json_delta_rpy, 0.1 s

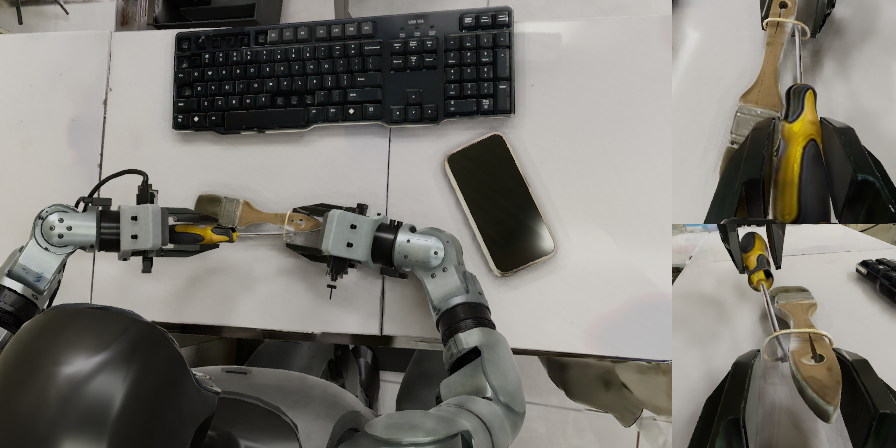R 189 43 29, 13 98 -15, 99 -14 -5, 37. L 177 148 52, 4 -80 -60, -100 -6 1, 25. Camera 146 -200 848, 6 23 -97, 5 -97 -23

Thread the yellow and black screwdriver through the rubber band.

{"right": {"grip": 0.40}, "left": {"position": {"x": -0.3, "y": -2.0, "z": -0.2}, "grip": 0.15}}
